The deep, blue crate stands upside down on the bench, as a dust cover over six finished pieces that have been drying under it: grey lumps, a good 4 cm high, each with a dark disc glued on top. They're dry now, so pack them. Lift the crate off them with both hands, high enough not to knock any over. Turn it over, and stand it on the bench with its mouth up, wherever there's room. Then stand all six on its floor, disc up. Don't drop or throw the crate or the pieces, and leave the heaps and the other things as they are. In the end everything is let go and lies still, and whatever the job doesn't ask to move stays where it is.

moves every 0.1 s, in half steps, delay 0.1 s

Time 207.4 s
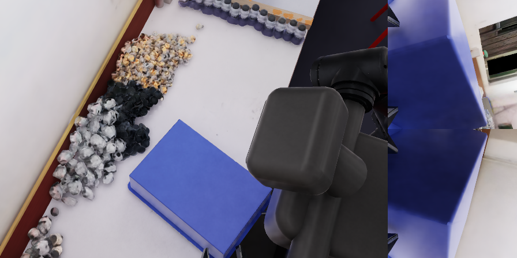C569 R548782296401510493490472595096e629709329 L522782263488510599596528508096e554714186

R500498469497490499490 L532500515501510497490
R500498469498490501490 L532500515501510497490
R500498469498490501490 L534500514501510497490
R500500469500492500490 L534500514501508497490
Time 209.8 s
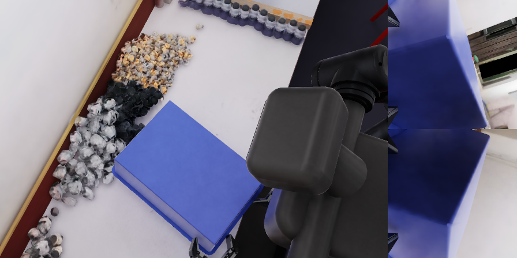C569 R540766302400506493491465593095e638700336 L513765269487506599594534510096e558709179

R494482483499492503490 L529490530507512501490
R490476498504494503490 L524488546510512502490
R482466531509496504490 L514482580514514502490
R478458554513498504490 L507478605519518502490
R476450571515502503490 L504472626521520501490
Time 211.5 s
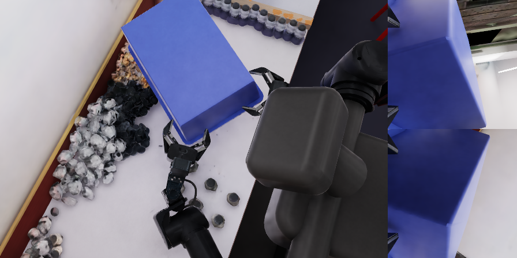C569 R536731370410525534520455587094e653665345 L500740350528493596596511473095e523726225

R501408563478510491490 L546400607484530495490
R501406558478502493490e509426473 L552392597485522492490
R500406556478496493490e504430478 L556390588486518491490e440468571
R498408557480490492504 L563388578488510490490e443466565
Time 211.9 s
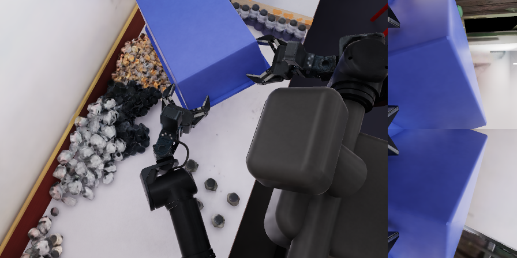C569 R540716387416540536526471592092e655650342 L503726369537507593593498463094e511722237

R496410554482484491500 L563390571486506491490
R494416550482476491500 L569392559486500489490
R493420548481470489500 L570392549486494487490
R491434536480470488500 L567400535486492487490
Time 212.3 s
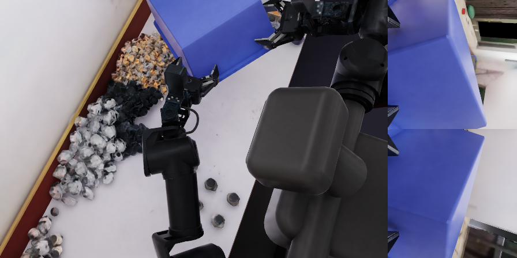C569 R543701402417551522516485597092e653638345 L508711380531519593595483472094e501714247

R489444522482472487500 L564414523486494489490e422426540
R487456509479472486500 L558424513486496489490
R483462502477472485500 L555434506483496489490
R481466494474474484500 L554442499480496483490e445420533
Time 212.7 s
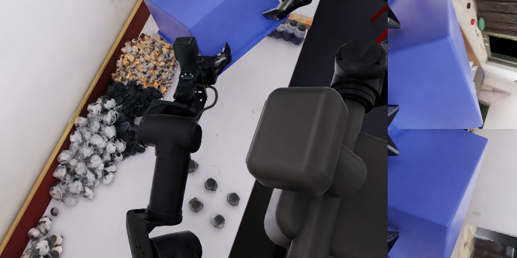C569 R545693409421561506504496600092e649629353 L513702383523530593595472486093e489703253

R481470489471476483500e461470565 L549446495479496481490
R477478478464476478500e452472572 L544454484473496478490
R474482471460476475500 L541458479468494474490e464424523
R469492462458480470500 L533468472466496468504
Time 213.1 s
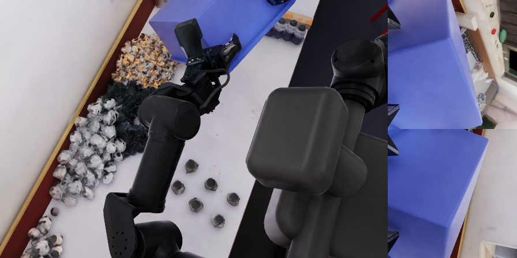C569 R546688412434573480494521598092e639622367 L518695379521548585588453505092e480688258

R468504451454482467500 L527478466464500465500
R469520444451484467500 L520492465465500462500e487466505
R467528440450488465500 L514498466465500462500
R467542431450490463500 L506514463464502460500
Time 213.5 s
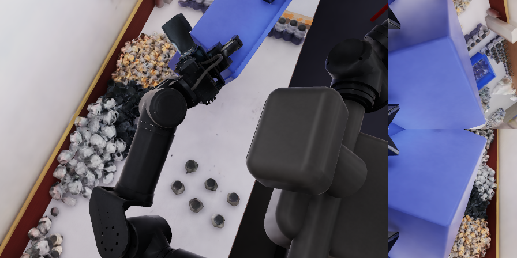C569 R544690407453578459499546589092e626618381 L520695372532563571575438522092e476681259

R468550429449492466500e414556587 L502524465465502457500
R472552431451494471500e428572575 L502528470469502462500e492482497
R471546439458496479500 L503530476475502468490e493482499
R473530448467496488500 L506518486485504479504
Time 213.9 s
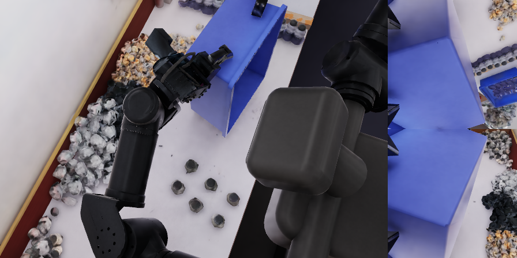C569 R541703399476574437516567572092e610627396 L518704363551569552556428542092e475679258

R479518455474496493500 L510508493489502483500
R481500463479496499500 L514494502496502488500
R483492471487496505500 L519486506504504494500
R484488472488498506500 L523480506506504495500
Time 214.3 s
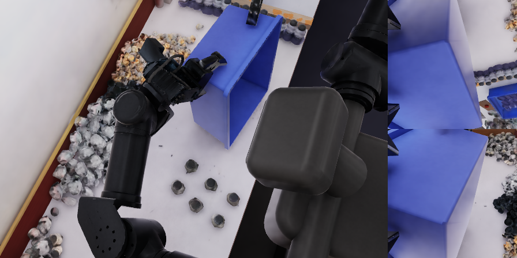C569 R540706397480570431520571567092e605633400 L516707361554570547552429546091e474678257

R485488474489498505500 L524480508505502493500
R486488473489498505500 L524480508505502493500
R485488472488496508500 L522480507504504494500
R484486470488496508500 L522480507504504494500
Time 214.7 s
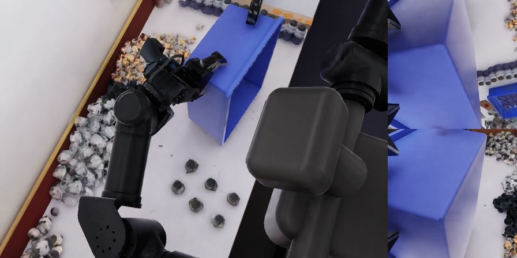C569 R540707397480570432520571567092e605633400 L516707361554570547552428546091e474678257

R485484472489496505500 L522480507506504495500
R485484472489498505500 L524480508506504495500
R485486472489498505500 L524480508505502493500
R485488472488498506500 L523480506505502493500
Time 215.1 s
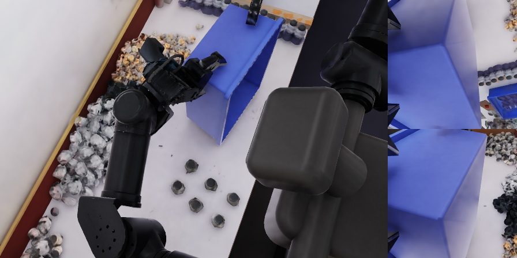C569 R540707397480570432520571568092e605633400 L516707362554570547552429547091e474678258

R485486472488496506500 L523480506505504493500
R484486472488496508500 L522480507504504494500
R484486472488496508500 L522480507504502494500
R485486472489498505500 L523480506506504495500
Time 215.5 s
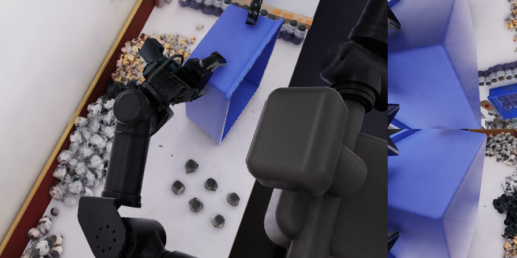C569 R540707397480570432519571567092e605633400 L516707362554570547552429547092e474678258

R485486472489498505500 L523480506506504495500
R484486472488496506500 L522480507505502493500
R484484472488496508500 L522480507505502493500
R485486472488498508500 L523480506505504493500
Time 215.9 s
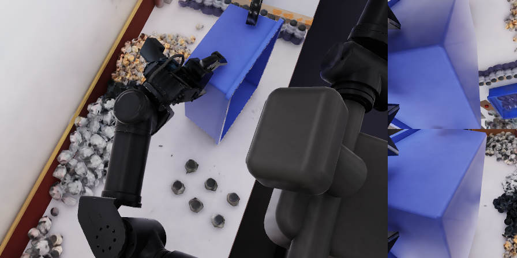C569 R540707397480570432520571568092e605633400 L516707362554570547552429546092e474678258

R485486472488498506500 L522480507505504493500
R485486472489496505500 L522480507505502493500
R484486472489496505500 L522480507504502494500
R485486472489496505500 L522480507504504495500
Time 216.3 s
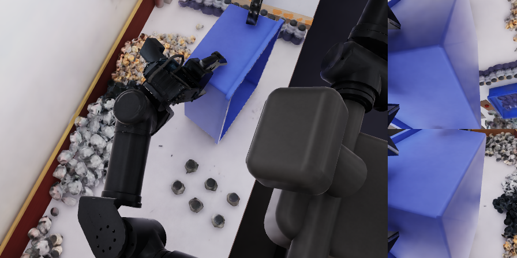C569 R540706397480570432520571567092e605633400 L516707362554570547552428547092e475678258

R485488472488498506500 L522480507506504495500
R485488472488498506500 L522480507505502493500
R485486472489498505500 L522480507505502493500
R484486472490496507500 L523480506505504493500
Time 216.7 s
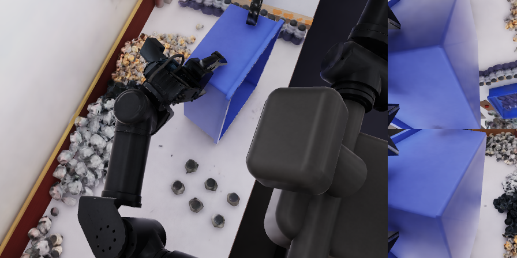C569 R541707397480570432520571567092e605633400 L516707362554570547552428546092e475678258

R484484472488496508500 L521480505505504493500
R484484472488496508500 L522478507504502494500
R485486472488498506500 L522478507504502494500
R485486472489498505500 L522478507506504495500
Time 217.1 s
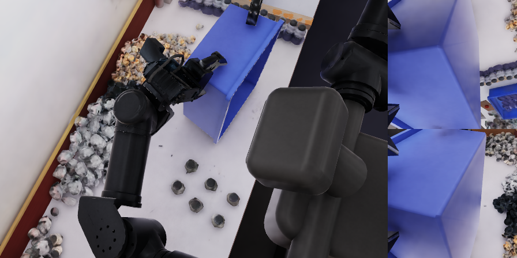C569 R540707397480570432520571567092e605633400 L516707361554570547552429547092e475678258

R485486472489498505500 L523480506506504495500
R484484472488496508500 L522480507505502493500
R484484472488496508500 L522480507505502493500
R484484472488496506500 L522480507505504493500
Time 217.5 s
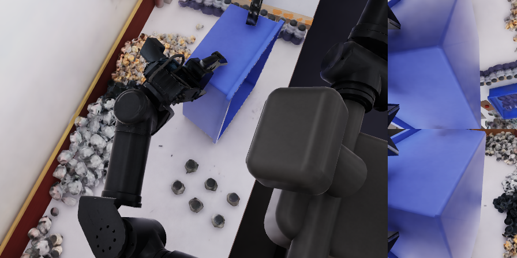C569 R540707397480570432520571568092e605633400 L516707361554570547552429546092e474678258

R485484472488498506500 L522480507505504493500
R484486472490498507500 L520480508505502493500
R485486472490498507500 L522478507505502493500
R485486472489496505500 L523478506506502495500
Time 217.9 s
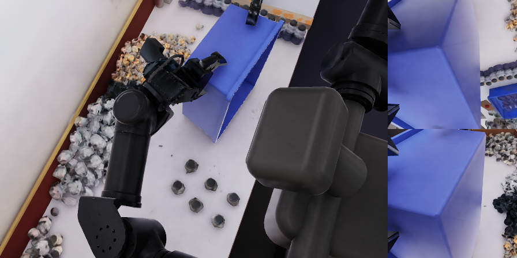C569 R540707397480570432520571568092e605633400 L516707361554570547552428546092e474678258

R485486472488496506500 L523480506504504495500
R484486472488496506500 L522480507504504494500
R484488472488498506500 L520480508505502493500
R485488472489498505500 L522480507505502493500
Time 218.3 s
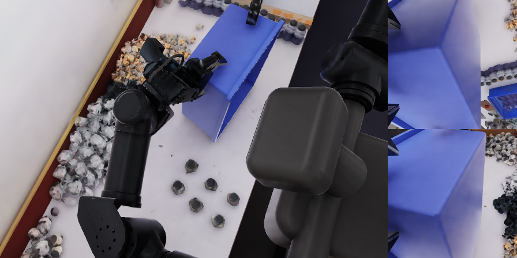C569 R540706397480570432520571567092e605633400 L516707361554570547552429547092e474678258

R485488472490498507500 L522480507505504493500
R485486472488496508500 L522480507505504493500
R486484473488496506500 L522480507505502493500
R486486473489496505500 L522478509506502495500
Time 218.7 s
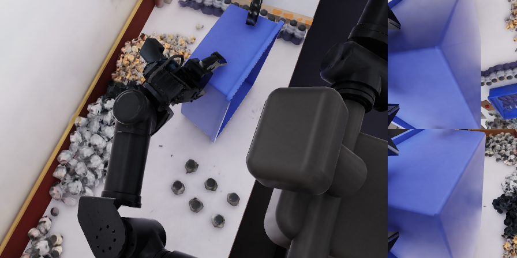C569 R540706397480570431519571567092e605633400 L516707361554570547552428546092e474678258

R484486472489498505500 L523478506506504495500
R484486472489498505500 L522480507504504494500
R484486472488496506500 L522480507504502494500
R484488472488496508500 L522480507506502495500
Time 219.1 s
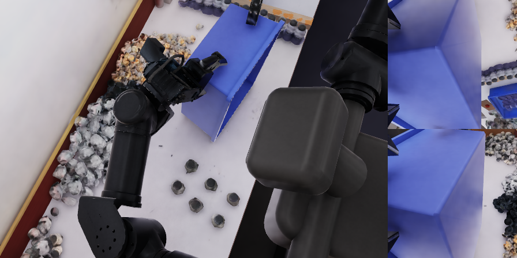C569 R540706397480570432520571567092e605633400 L516707361554570547552428546092e474678258

R485488472488498506500 L523480506506504495500
R485486472488498506500 L521480505505504493500
R485486472489498505500 L520480508505502493500
R485486472489498505500 L520480508505502493500
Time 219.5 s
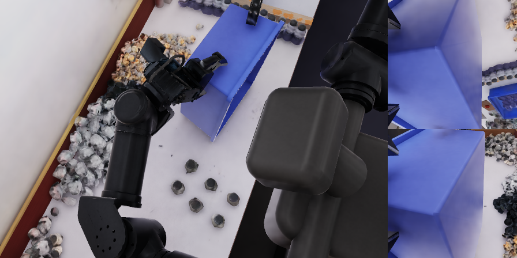C569 R540707397480570432520571567092e605633400 L516707361554570547553429546092e474678258

R485486472489496505500 L522480507505502493500
R485484472488496508500 L522480507505502493500
R484486472488496508500 L522480507505504493500
R485486472488498506500 L521478505505504493500
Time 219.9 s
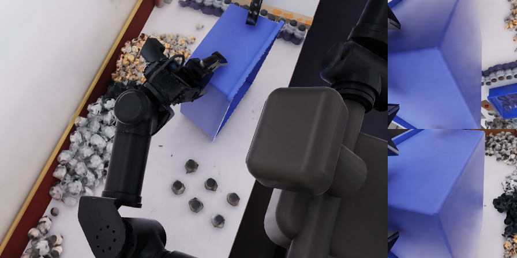C569 R540707397480570432519571567092e605633400 L516707361554570547552428546092e474678258

R485486472489498505500 L520478508504502494500
R485486472489496505500 L522478507504502494500
R485486472489496505500 L522480507506502495500
R485486472488496508500 L522480507506504495500
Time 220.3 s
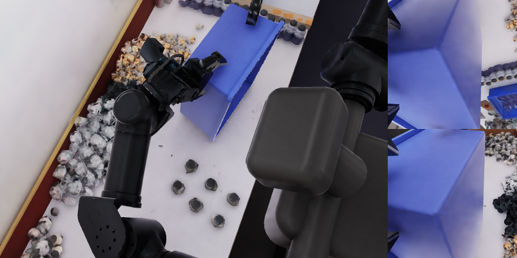C569 R540706397480570432520571568092e605633400 L516707361554570547552429547092e474678258

R485486472488496508500 L522480507505504493500
R485486472489498505500 L520480508505502493500
R485486472489498505500 L522478509505502493500
R485486474489496505500 L522478507505504493500
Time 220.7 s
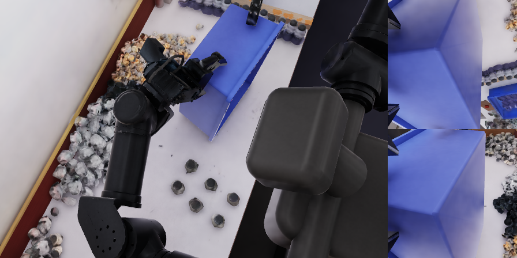C569 R540707397480570432520571567092e605633400 L516707361554570547552429547092e474678257

R484484472488496506500 L523478506505504493500
R484486472488498508500 L522478507504502494500
R486488473490498507500 L522478509504502495500
R486486473489498505500 L524478508506504495500
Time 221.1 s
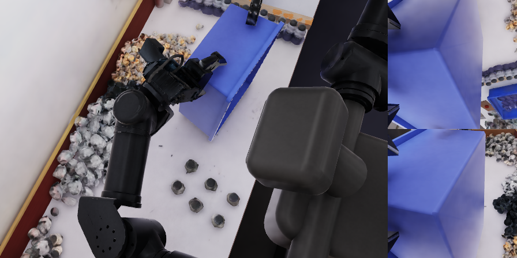C569 R540707397480570432519571567092e605633400 L516707361554570547552429547092e474678257

R486486473489496505500 L523480506506504495500
R484486472489496505500 L522480507505504493500
R484486472488496506500 L522480507505504493500
R485488474488498508500 L522480509505502493500
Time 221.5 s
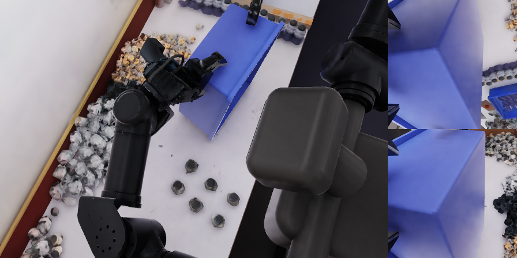C569 R540706397480570431520571567092e605633400 L516707361554570547552429546092e474678257

R486488473490498507500 L524478508505502493500
R486486473489498505500 L524478508506504495500
R485486472489496505500 L523480506506504495500
R485486472489496505500 L522480507505504493500
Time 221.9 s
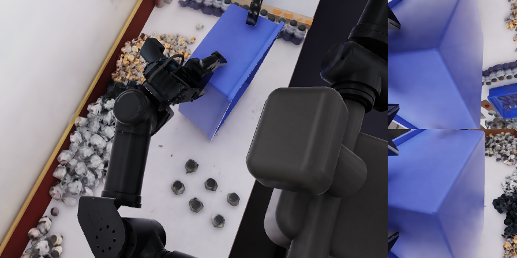C569 R540706397480570432520571567092e605633400 L516707361554570547552428546092e474678257

R485486472489496505500 L522480507505502493500
R485488472488498506500 L522480507504502494500
R485488472488498506500 L522480507504504495500
R485488472488496506500 L522480507506504495500
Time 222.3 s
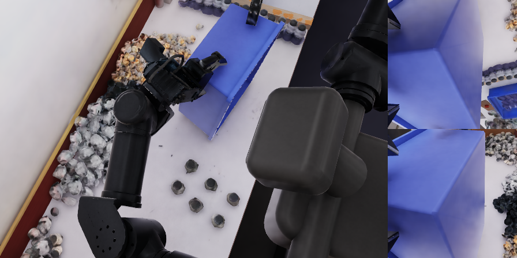C569 R540706397480570432520571567092e605633400 L516707361554570547552428546092e474678257

R485486474490496507500 L522480507505502493500
R484486472490498507500 L522480507505502493500
R484486472489498505500 L523480506505504493500
R485486472488496506500 L523480506504504494500
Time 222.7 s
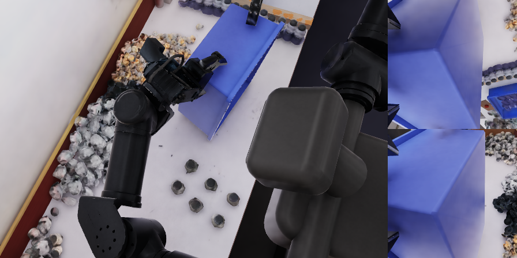C569 R540706397480570432520571568092e605633400 L516707361554570547552428546092e474678258

R484486472488496508500 L522480507504502494500
R484488472488496508500 L522480507506502495500
R485488472489498505500 L523480506506504495500
R485486472489498505500 L522480507505504493500
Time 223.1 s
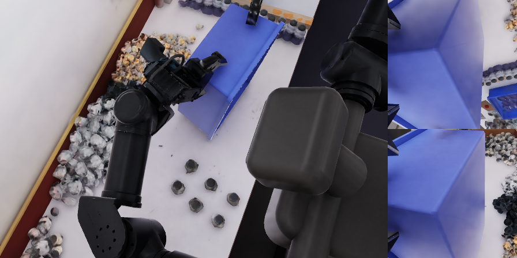C569 R540706397480570432519571567092e605633400 L516707361553570547553429546092e474678258

R485486472488496506500 L522480507505502493490
R486486473488496506500 L522480507505502493490
R485486472488498506500 L522480507505504493504
R484488472489498505500 L521476505505504493500
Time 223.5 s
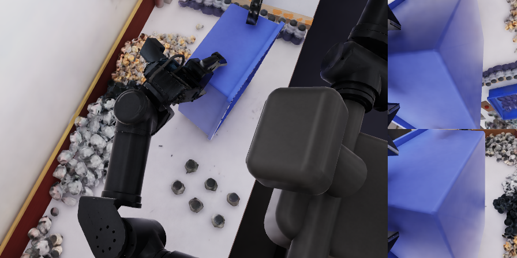C569 R540706397480570431519571567092e605633400 L516707361553570547553429546090e474678257

R484488472489498505500 L522478507505502493500
R484488472490496507500 L523478506505502493500
R485488472488496508500 L521480505505504493500
R485486472488496506500 L519480506505504493500
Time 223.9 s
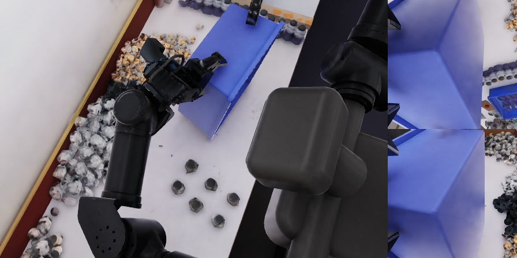C569 R540706397480570432519571567092e605633400 L516707361554570547553429546091e474678257

R488486472489498505500 L520480508505502493500
R486488473489498505500 L522478507505502493500
R486488473489496505500 L522478507505502493500
R486486473489496505500 L522478507506502495500
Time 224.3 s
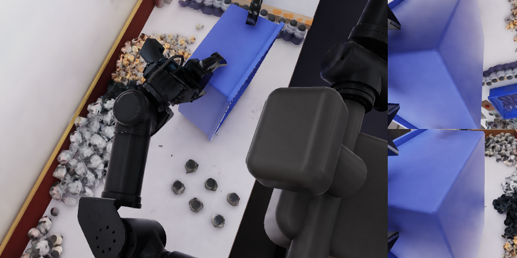C569 R540706397480570431520571567092e605633400 L516707361554570547552428546091e474678257

R485486474489498505500 L520480508504502495500
R485488472489498505500 L519480506504502494500
R484488472490498507500 L519480506505504493500
R486488473488496508500 L519480506505504493500
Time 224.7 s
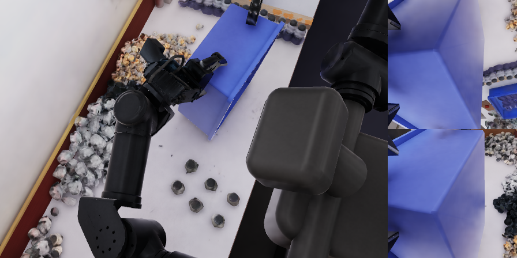C569 R540706397480570432520571567092e605633400 L516707361554570547552428546091e474678257

R486486473489496505500 L520480508506502495500
R486486473489496505500 L520480508504502495500
R485488474489496505500 L522480507504502494500
R486488473489498505500 L522480507504502494500
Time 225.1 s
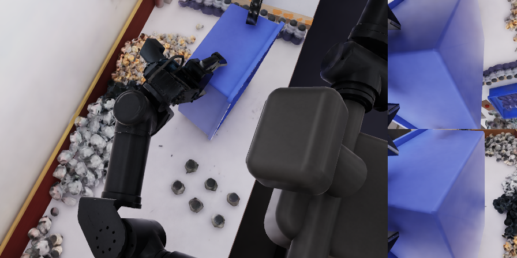C569 R540706397480570432519571567092e605633400 L516707361554570547552428546091e474678257

R486488473489498505500 L522480507506504495500
R486488473490498507500 L522480507506504495500
R486486473490498507500 L522480507505502493500
R486486473489496505500 L520480508505502493500
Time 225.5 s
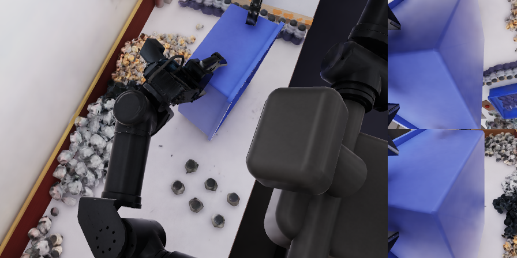C569 R540706397480570432520571567092e605633400 L516707361554570547552429546091e474678257

R486486473489496505500 L521480505505504493500
R485488472488496506500 L519480506504504494500
R486488473488498506500 L520480508504502494500
R486488473489498505500 L520480508504502495500
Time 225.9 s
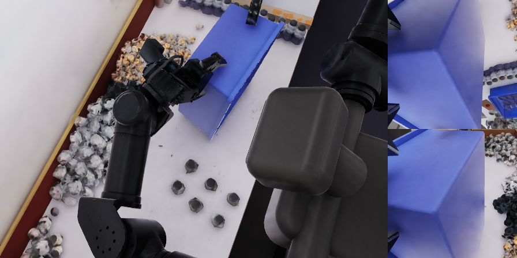C569 R540706397480570431519571567092e605633400 L516707361554570547552428547091e474678257

R486488473489498505500 L522480507506504495500
R485488474490496507500 L522480507506504495500
R485488474490496507500 L522480507504502495500
R485486474489498505500 L520480508504502495500
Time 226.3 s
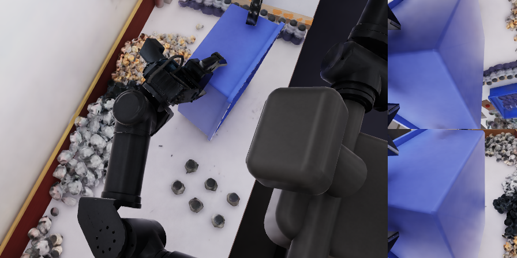C569 R540706397480570432520571567092e605633400 L516707361554570547552428546091e474678257

R486486473489498505500 L521480505505504493500
R486488473489496505500 L521480505505504493500
R485488474490496507500 L520480508505502493500
R485488474490498507500 L520480508504502495500
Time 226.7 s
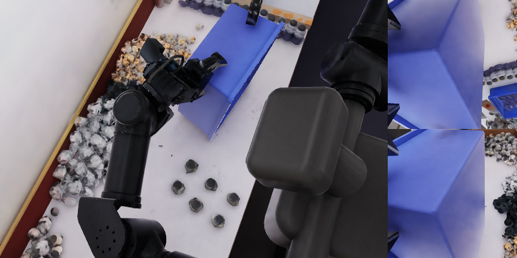C569 R540706397480570432520571567092e605633400 L516707361554570547552428546091e474678257

R486488473489498505500 L520480508504502495500
R486486473489496505500 L522480507506502495500
R486486473488496506500 L521480505505504493500
R485488472488498506500 L519480506505504493500
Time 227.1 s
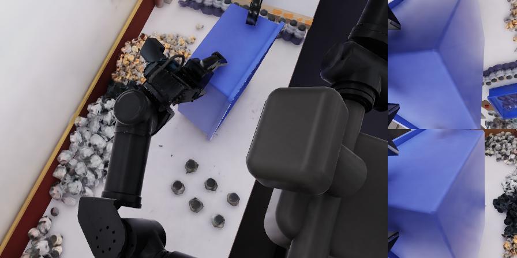C569 R540706397480570432520571567092e605633400 L516707361554570547553429546091e474678257

R485490472489498505500 L518480509504502494500
R486488473489498505500 L520480508504502495500
R486488473489496505500 L520480508506502495500
R486488473489496505500 L522480507506502495500
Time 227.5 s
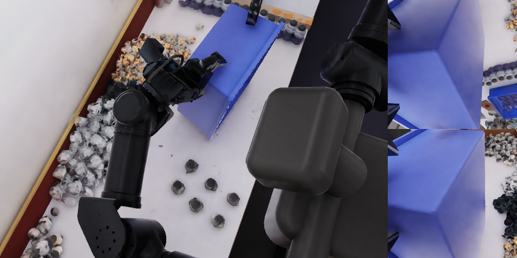C569 R540706397480570432520571567092e605633400 L516707361554570547552429546091e474678257

R485488474490496507500 L521480505505502493500
R485488472488498508500 L519480506504504494500
R485488472488498506500 L519480506504504494500
R488486472489496505500 L520480508504502495500
